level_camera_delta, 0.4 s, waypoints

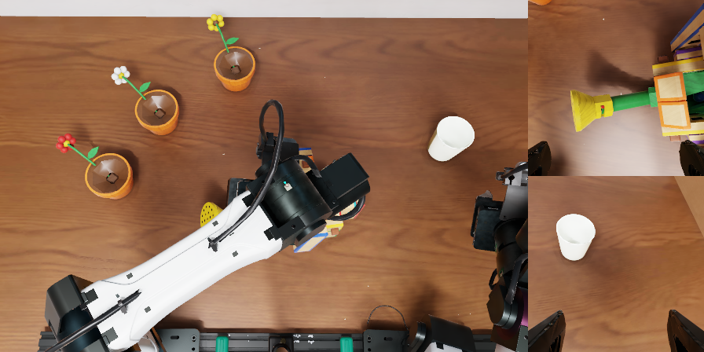R 371 637 190, 35 61 71, 93 -29 -21, 61. L -5 667 202, -21 89 40, 97 23 -1, 76. Camera 901, 0 94 34, 100 0 0

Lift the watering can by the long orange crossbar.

R541539445522552527501 L591499492572496495499
